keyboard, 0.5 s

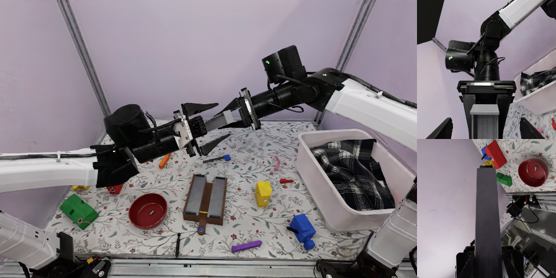R 30 290 417, -91 42 -1, 34 73 -59, 29. L 21 257 368, 93 -20 30, 34 73 -59, 71. Camera 649, 0 64 77, 100 1 0

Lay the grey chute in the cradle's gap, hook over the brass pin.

R> x29 L> d7 r2 w2 x1
